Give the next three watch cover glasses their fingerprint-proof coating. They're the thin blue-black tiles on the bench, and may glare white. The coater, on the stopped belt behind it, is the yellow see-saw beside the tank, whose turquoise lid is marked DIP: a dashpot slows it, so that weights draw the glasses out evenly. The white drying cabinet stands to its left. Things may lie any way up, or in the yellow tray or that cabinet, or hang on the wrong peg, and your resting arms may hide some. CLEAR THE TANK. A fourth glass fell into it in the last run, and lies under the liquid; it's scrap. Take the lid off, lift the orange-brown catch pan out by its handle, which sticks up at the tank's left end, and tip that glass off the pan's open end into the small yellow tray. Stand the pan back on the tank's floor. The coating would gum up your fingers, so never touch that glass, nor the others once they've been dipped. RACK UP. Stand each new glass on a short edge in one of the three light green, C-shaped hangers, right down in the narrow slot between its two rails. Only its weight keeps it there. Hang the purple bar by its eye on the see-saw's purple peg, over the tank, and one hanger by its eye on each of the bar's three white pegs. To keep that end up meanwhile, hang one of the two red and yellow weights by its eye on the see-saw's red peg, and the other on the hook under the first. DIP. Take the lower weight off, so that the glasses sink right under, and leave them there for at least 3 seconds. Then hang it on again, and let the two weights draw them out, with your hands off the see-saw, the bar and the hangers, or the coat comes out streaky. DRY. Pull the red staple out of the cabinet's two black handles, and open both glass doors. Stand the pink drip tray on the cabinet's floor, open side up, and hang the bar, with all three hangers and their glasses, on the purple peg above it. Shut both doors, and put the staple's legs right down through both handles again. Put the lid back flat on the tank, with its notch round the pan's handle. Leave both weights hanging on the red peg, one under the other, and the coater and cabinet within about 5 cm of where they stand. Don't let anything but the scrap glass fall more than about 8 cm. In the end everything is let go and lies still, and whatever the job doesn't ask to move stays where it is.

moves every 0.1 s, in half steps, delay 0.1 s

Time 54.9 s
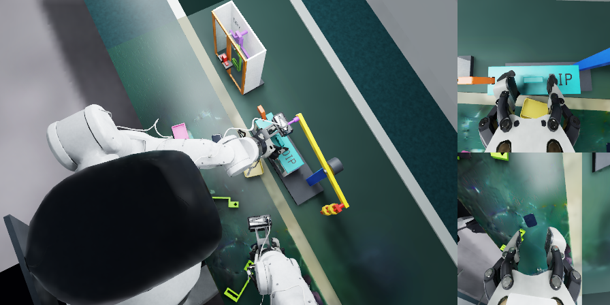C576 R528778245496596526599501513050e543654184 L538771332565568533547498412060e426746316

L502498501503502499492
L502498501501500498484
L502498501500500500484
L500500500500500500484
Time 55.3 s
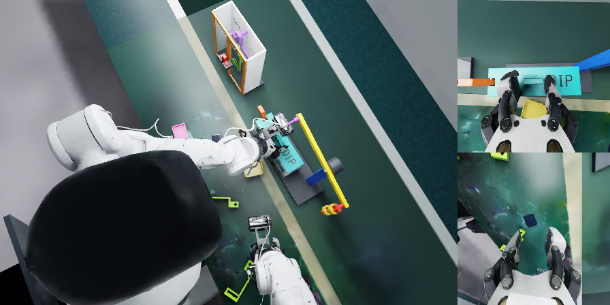C576 R528778245496596526599501513050e543654184 L539771332566568533546498411045e426746316

L499500502500500500484
L499500502500500500484
L499500502500500500492
L499500502500500500492
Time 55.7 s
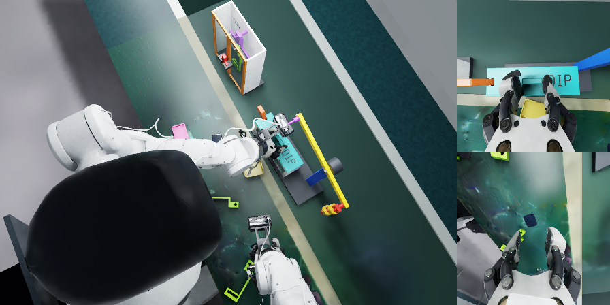C576 R528778245496596526599501513050e543654184 L539771332566568533546498411041e426746316

L499500502500500500492
hold
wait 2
L500490500
L498480499
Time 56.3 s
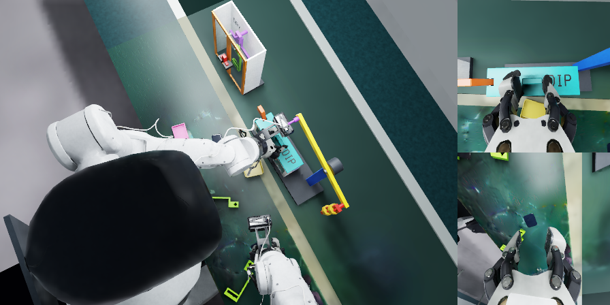C576 R528778245496596526599501513050e543654184 L539771332566568533546498411041e426746316

L505478489
L514480478
L510482467
L502488457
